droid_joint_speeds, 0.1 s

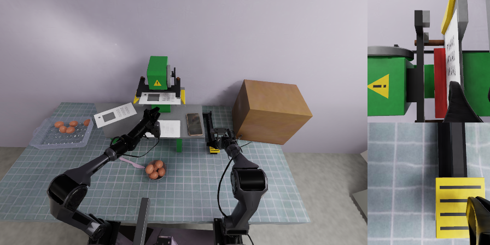R joints 0 99 -61 6 25 -5, 419 -288 82, 48 0 -88, 2 -100 0, 0. L joints -31 95 -71 3 -20 92, 474 53 304, 87 -49 -1, 0 1 -100, 32. Camera -69 -65 893, 63 -2 -78, 0 -100 3

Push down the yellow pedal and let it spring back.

[0.02, 0.24, 0.14, 0.11, -0.34, -0.10, 1.00, 0.00, 0.00, 0.00, 0.00, 0.00, 0.00, 0.67]
